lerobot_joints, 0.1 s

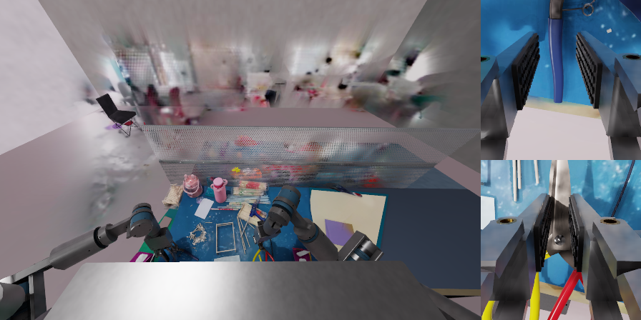R joints 130 -91 -133 -102 26 123 40, 280 -93 152, 14 3 -99, 25 -97 0, 13. L joints -94 -54 141 -120 -36 96 -72, 236 344 47, -20 -5 -98, 24 -97 1, 28. Torso joints 193. Base. Camera 52 4 866, 75 -1 -66, -1 -100 0
{"right_j1.pos": 130.1, "right_j2.pos": -90.9, "right_j3.pos": -133.1, "right_j4.pos": -102.0, "right_j5.pos": 26.5, "right_j6.pos": 122.7, "right_j7.pos": 39.7, "right_grip.pos": 14, "left_j1.pos": -93.6, "left_j2.pos": -53.7, "left_j3.pos": 141.1, "left_j4.pos": -119.9, "left_j5.pos": -36.0, "left_j6.pos": 95.5, "left_j7.pos": -71.7, "left_grip.pos": 30, "t1.pos": 193.0, "forward.pos": 0.0, "left.pos": 0.0, "turn_left.pos": 0.0}

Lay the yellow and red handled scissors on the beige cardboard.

{"right_j1.pos": 131.0, "right_j2.pos": -91.5, "right_j3.pos": -131.9, "right_j4.pos": -103.3, "right_j5.pos": 26.8, "right_j6.pos": 125.1, "right_j7.pos": 39.7, "right_grip.pos": 0, "left_j1.pos": -93.6, "left_j2.pos": -53.7, "left_j3.pos": 141.1, "left_j4.pos": -119.9, "left_j5.pos": -36.0, "left_j6.pos": 95.5, "left_j7.pos": -71.7, "left_grip.pos": 32, "t1.pos": 193.0, "forward.pos": 0.0, "left.pos": 0.0, "turn_left.pos": 0.0}
